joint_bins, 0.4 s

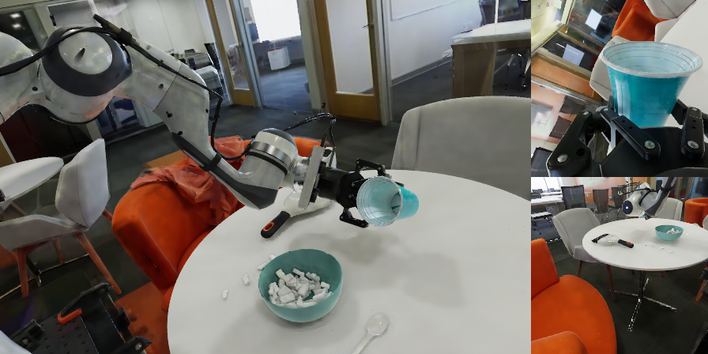R joints 14 67 -25 -80 -76 123 20, 722 -269 148, 20 -96 -20, -53 7 -85, 75. Camera 177 -604 535, 54 74 -40, 73 -65 -22

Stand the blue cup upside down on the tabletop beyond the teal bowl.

135 128 124 125 132 128 187 99
